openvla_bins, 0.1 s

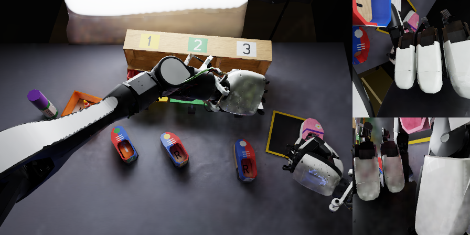R 346 71 708, 15 -14 98, 96 27 -11, 38, tips 39 103 69, 43 40 74, 22 73 5, 37 71 -9, 48 71 -25. L 132 -52 686, -1 48 88, 99 10 -4, 37, tips 44 -103 71, 44 -39 74, 22 -72 11, 34 -72 -3, 47 -70 -18. Camera 726, 0 -40 -92

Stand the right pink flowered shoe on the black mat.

127 127 127 129 128 128 56 128 128 128 128 128 128 128 128 128 128 128 128 128 128 128 129 127 131 128 129 129 54 128 128 128 128 128 128 128 128 128 128 128 128 128 128 128
